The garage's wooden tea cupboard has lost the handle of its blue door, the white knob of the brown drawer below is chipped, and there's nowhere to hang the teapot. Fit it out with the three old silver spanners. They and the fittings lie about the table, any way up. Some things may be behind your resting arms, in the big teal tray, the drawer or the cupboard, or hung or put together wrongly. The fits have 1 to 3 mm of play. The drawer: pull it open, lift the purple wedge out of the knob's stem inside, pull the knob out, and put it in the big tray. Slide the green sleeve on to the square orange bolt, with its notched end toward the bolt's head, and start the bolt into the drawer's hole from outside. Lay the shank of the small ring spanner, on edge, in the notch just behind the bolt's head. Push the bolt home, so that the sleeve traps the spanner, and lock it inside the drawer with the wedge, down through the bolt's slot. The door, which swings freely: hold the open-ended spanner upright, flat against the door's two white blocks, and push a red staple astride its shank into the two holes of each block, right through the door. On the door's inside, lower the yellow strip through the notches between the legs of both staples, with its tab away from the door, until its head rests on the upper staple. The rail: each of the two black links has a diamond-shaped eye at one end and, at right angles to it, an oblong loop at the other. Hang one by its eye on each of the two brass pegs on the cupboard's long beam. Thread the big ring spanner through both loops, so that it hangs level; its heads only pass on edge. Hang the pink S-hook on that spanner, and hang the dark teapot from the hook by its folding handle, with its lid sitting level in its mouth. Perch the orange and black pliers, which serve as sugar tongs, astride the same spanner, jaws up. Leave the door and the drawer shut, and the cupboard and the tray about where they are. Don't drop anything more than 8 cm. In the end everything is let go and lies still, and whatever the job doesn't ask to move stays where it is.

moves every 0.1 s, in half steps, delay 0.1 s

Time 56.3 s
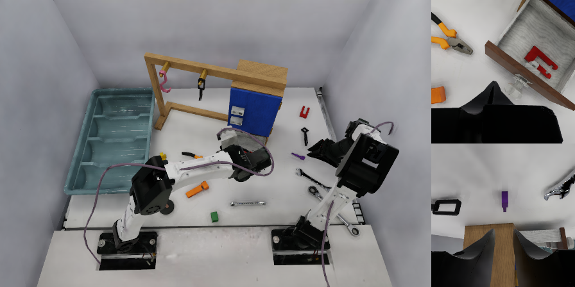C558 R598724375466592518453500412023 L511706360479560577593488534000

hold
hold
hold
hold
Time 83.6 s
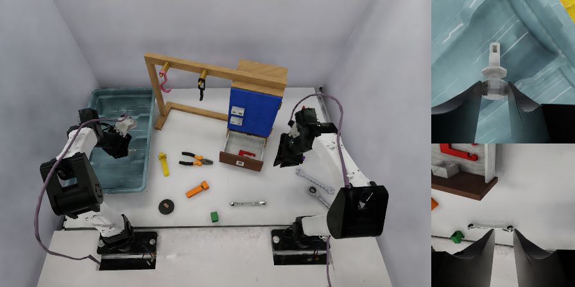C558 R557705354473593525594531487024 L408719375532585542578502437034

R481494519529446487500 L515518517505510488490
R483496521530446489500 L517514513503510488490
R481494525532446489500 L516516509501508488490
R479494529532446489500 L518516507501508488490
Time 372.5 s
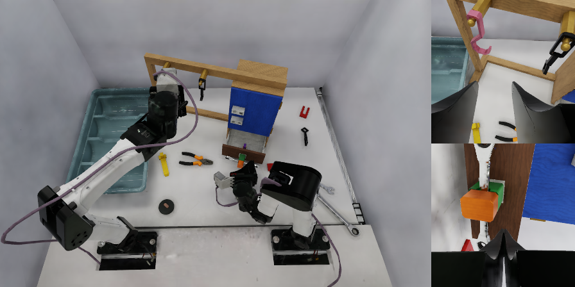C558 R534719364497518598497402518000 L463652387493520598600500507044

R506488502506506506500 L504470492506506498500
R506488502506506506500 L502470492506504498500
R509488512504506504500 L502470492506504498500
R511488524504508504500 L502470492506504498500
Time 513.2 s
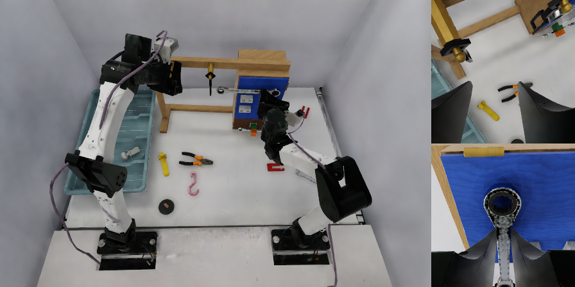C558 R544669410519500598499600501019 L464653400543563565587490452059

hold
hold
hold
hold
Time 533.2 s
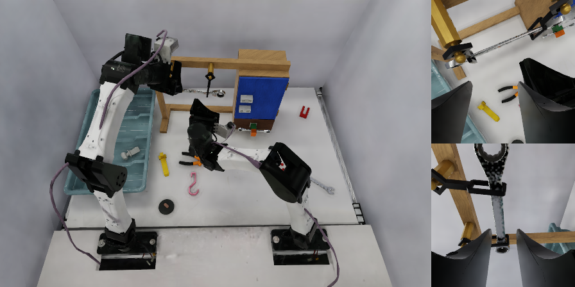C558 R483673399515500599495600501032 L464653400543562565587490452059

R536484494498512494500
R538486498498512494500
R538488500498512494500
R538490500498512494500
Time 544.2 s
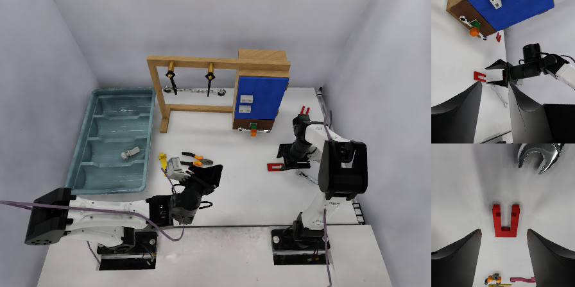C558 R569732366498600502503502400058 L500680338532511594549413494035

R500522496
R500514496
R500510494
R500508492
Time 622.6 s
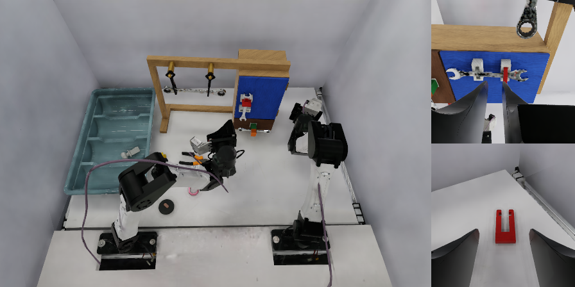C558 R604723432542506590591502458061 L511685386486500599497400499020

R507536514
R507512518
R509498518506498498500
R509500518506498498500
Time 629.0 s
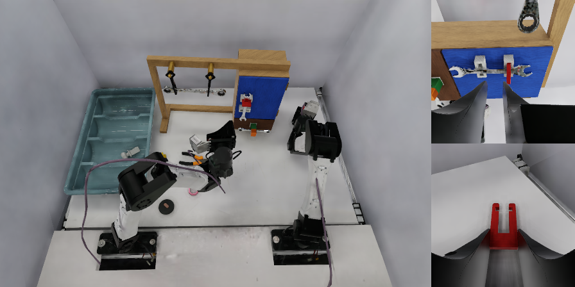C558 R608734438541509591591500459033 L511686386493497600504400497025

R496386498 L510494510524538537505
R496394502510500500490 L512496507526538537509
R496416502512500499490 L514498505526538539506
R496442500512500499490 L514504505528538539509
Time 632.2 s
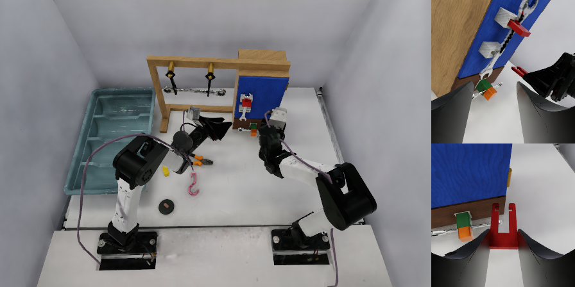C558 R555702392527526593596494473034 L510693395570474566550451428056

R448460460516492505490 L502524510517514519500
R448458468520492507490 L502528510515516521500
R445460471520490507490 L502530508515516521500
R429454469524484507490 L502528510517518523500
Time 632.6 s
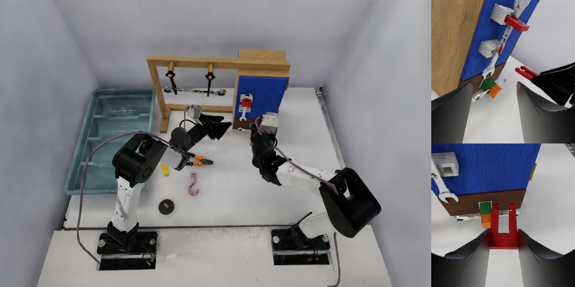C558 R545699387519523596598495482034 L510694397576475559548461422056

R443454479522488507490 L500524510513514519500
R445450487524490509490 L502530510515516521500
R452452492524492509490 L502532510515516521500
R444454493522490509490 L503532512517518523500
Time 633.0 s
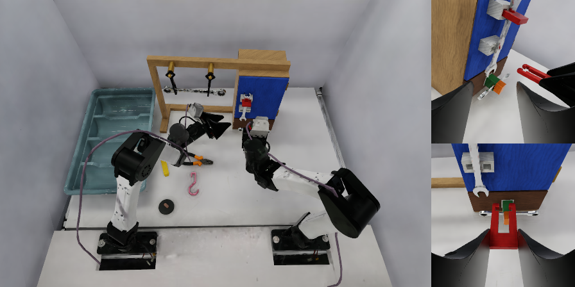C558 R535697384509517598600497492034 L510695398582478553546470416056

R454462496520492507490 L501530512513514519500
R474464511516498507490 L498532510513514519500
R489462525514500507490 L500532510513516519500
R493462530514502509490 L500532510513516519500
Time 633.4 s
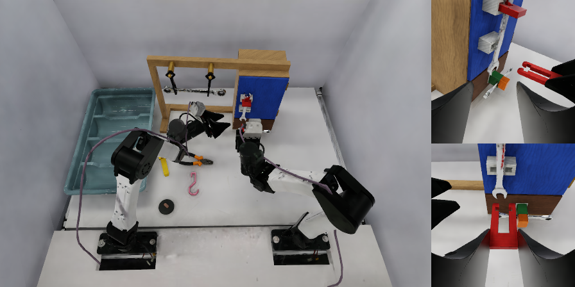C558 R529696383503514599600496497034 L510696399587481546542480412056

R489456533514500509490 L499532512511514518500
R489454533515500511490 L498530508509512516500
R487454527515498511490 L498530508507510514500
R489456521515498511490 L498532510509512516500
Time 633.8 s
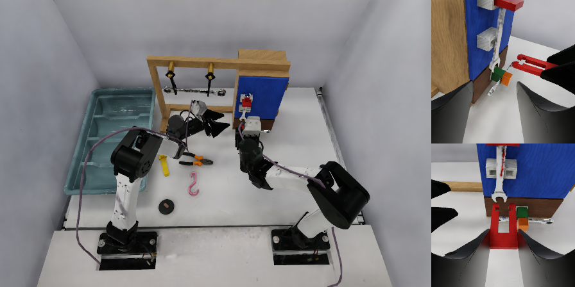C558 R529697386504514599600496497034 L510697400590484539538487408056

R489458515515498511490 L497534514513516519500
R488458511512500509490 L495536518515518521500
R490458510512500509490 L495534514511514518500
R490458508512500509490 L496534506507510514500
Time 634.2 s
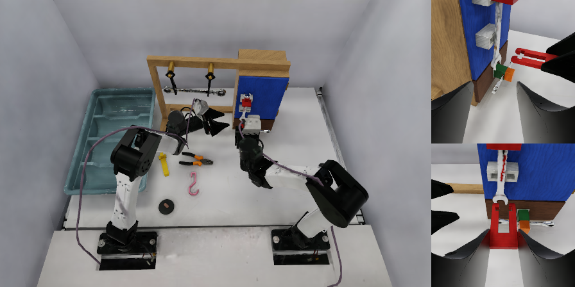C558 R528696387503513599600496497034 L510698401594488533533495406056

R492460508512500509490 L498532502502506510500
R492462508512500509490 L498528502500504506500
R492462508512500509490 L498524504
R492462508512500509490 L498522504
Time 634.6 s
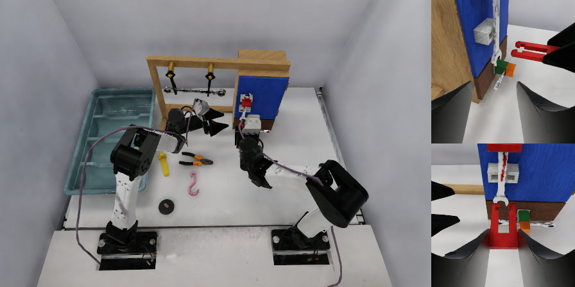C558 R528696388503513599600496497034 L510699401595490530530498405056

R492462508512500509490 L498522504
R492462508512500509490 L498522504
R492464506510500510490 L498520504
R494470506508502508490 L498522506
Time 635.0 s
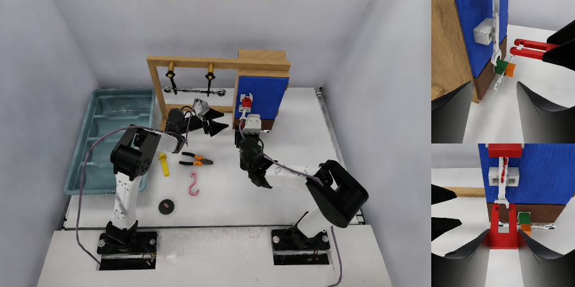C558 R528694388503511599600498497034 L510699401595491530530499405056

R496480502506502504490 L498518506
R500488500 L498514506
R500492498 L498510506
R502496500 L498508506
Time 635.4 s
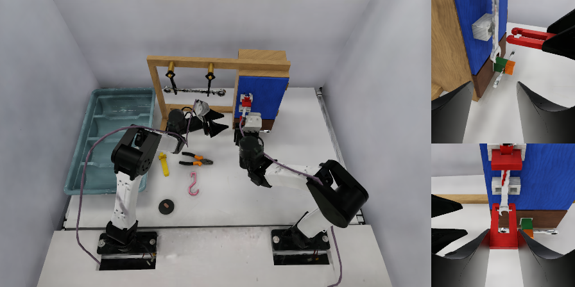C558 R527692389502508600600500497034 L510701401595491530530498405056

L496508506
R502498498 L498508506
L498508506
L496508506
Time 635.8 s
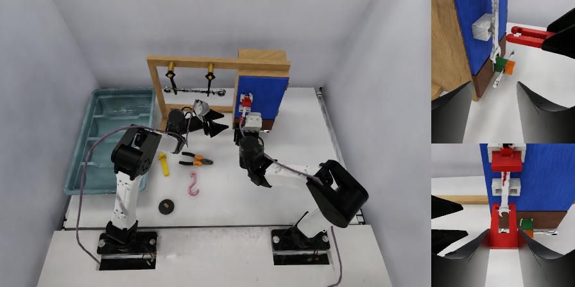C558 R527691389503508600600500497034 L510701401595491530530498405056

R504498498 L498508506
R504498498 L496508506
R504500500 L496508506
R504500500 L496508506
R504498500 L498508506
L498508506
L496508506
L496508506
L496508506
R504498506 L498508504
R505500512 L498506504
R505500516500500498490 L498506504
R505502518 L498506504
R505502518500498496490 L498506504
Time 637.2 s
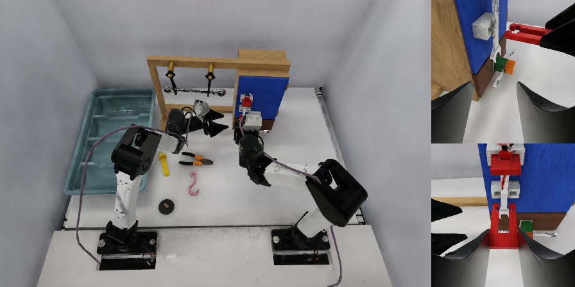C558 R528691390504507600600500496034 L510701401595491530530498404056

R499500518 L498506504
R495500514 L498506504
R492500508 L498506504
R492500504 L498504504
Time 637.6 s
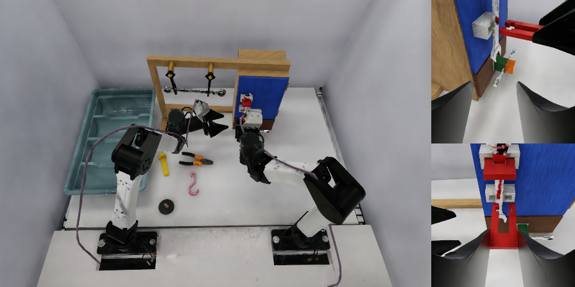C558 R529691392505507600600499495034 L510702401595492530530498404056

R494500502
R494500502
R494500502
R494500502
R494500502
R494500502
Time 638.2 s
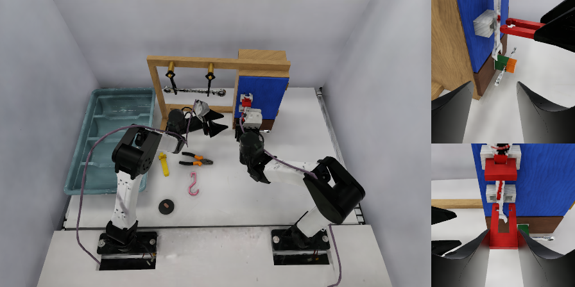C558 R529691393505507600600498495034 L510702402595492530530498404056

R496500502
hold
hold
hold
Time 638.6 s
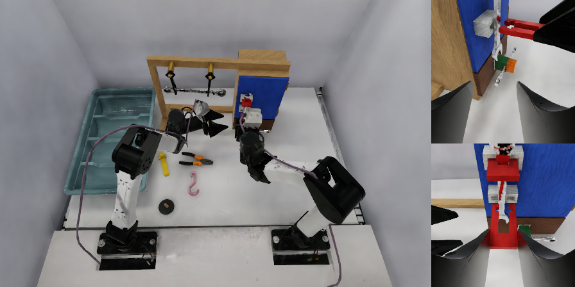C558 R528691393503507600600499497034 L510702402595492530530498404056

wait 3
R500502502
R498502502
hold
hold
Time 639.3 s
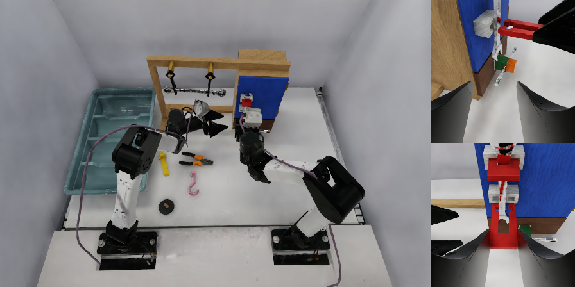C558 R528691393503507600600499497034 L510702402595492530530498404056

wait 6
R500500504
R500500508
R500500510
R503500512
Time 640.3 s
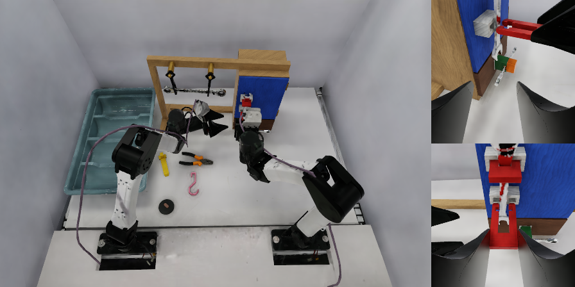C558 R528691394503507600600499497034 L510702402595492530530498404056

R503502512
R503500514502500500490
R503502514
R501500514
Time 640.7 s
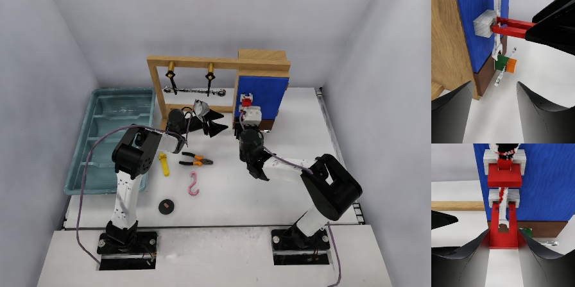C558 R528691396503507600600499497034 L510702402595492530530498404056

R501496514
R501496514
R503498516
R503498518
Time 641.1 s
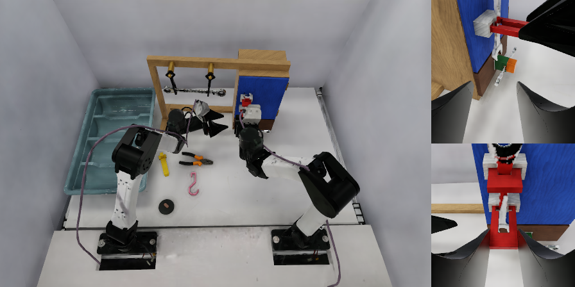C558 R528691398503506600600499497034 L510702402595492530530498404056

R503498516
R501498516
R501498516
R501498516
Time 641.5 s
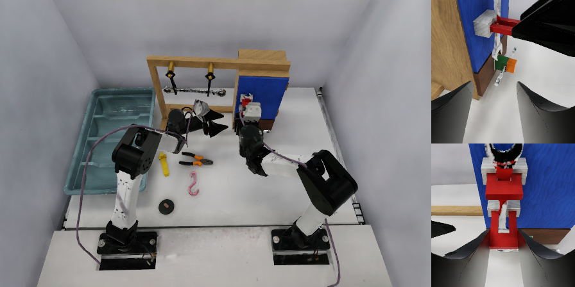C558 R528691400503506600600499497034 L510702402595492530530498404056

R501498518
R501498518
R501498516
R501498516
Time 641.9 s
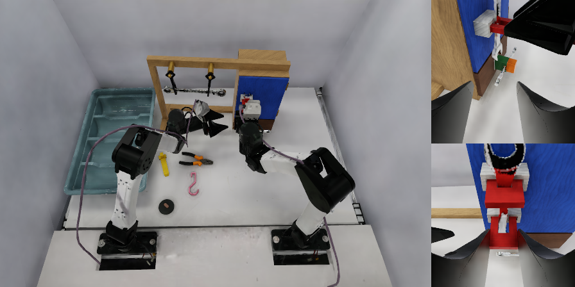C558 R528691403504506600600499496034 L510702402595492530530498404056

R501498518
R501498516
R501498516
R501498514
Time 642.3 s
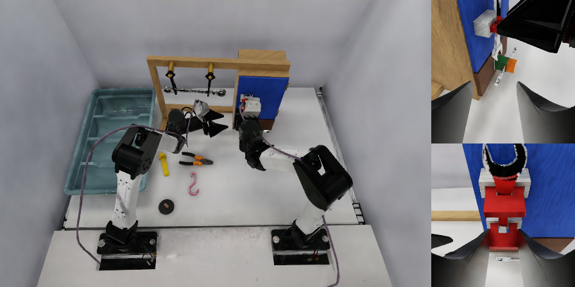C558 R528691405504506600600499496034 L510702402595492530530498404056

R501498514
R501498514
R500498510
R500498506
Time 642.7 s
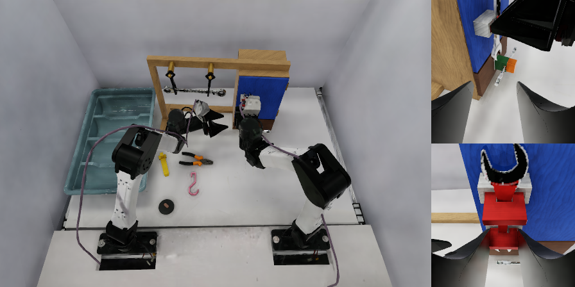C558 R528691407504506600600499496034 L510702402595492530530498404056

R500498504
R500498504
R500498504
R500498504
R500498504
R500498504
R500500500
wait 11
R500500498500500500525
R500500498500500500525
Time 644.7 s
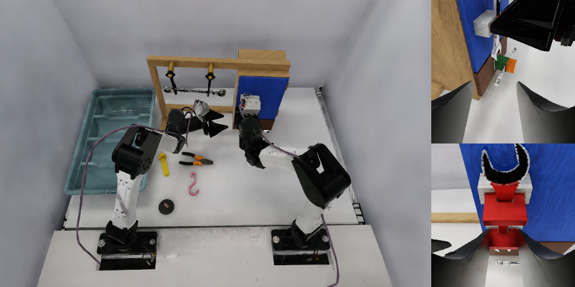C558 R528691407504506600600499496034 L510702402595492530530498404056

R500500498500500500524
hold
R502504496
R502504496
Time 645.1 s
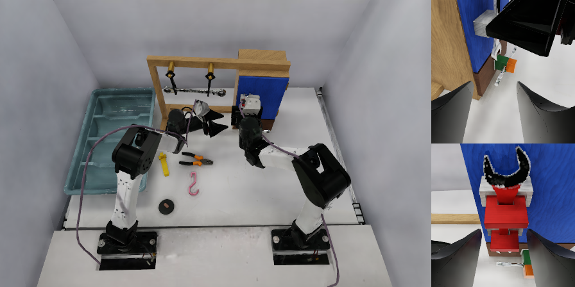C558 R528690407503506600600499497057 L510702402595492530530498404056

R502492490
R501480484
R503460484
R503440484
R505426486
R503426488498500500500
R506448490
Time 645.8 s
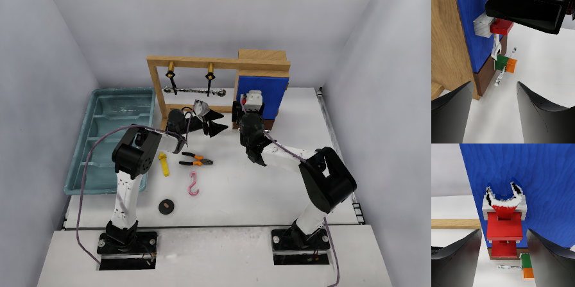C558 R528682407503505600600500497057 L510702402595492530530498404056

R506464492492500496500
R506486492492500496500
R504496490492500498500
R503498488
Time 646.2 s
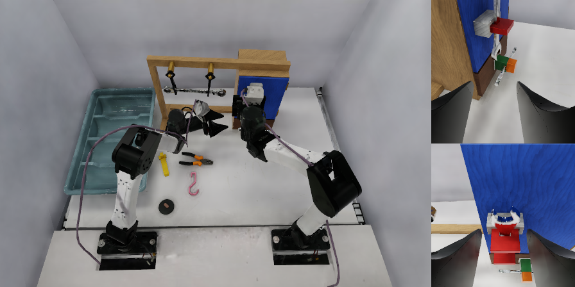C558 R528677407503506600600499497057 L510702402595492530530498404056

R504494490
R502490490
R502486490
R502486490
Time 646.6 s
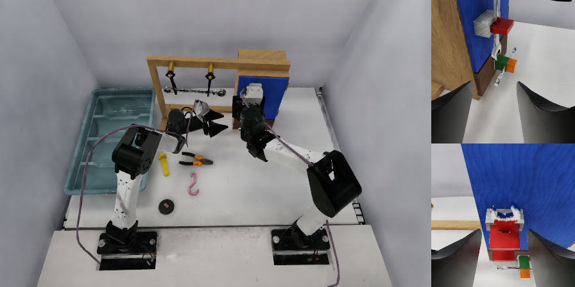C558 R528678407503508600600498497057 L510702402595492530530498404056

R502486490
R502486490
R502486490
R504486492
R502490494
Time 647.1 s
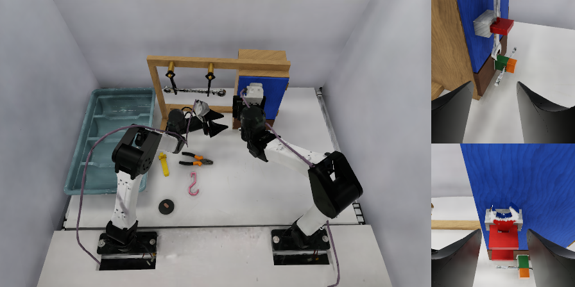C558 R529677406503508600600498497057 L510702402595492530530498404056

R502498498
R500506500
R500506500
R498506500
